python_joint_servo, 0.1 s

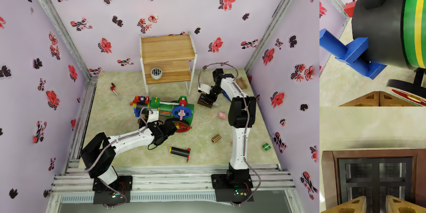R joints 2 136 115 -61 -13 -62, 490 -252 31, 12 23 -96, 90 -43 1, 17. L joints -58 93 60 -47 -65 -47, 290 146 152, 78 46 -42, 23 -84 -49, 0. Camera -129 44 961, 53 1 -85, -1 -100 -2
right.servo_j([0.037, 2.372, 2.006, -1.062, -0.231, -1.074])
right.gripper.move(0.017)
left.servo_j([-1.004, 1.619, 1.043, -0.829, -1.134, -0.828])
left.gripper.move(0.000)

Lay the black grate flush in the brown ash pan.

right.servo_j([0.020, 2.339, 2.032, -1.156, -0.239, -1.089])
right.gripper.move(0.019)
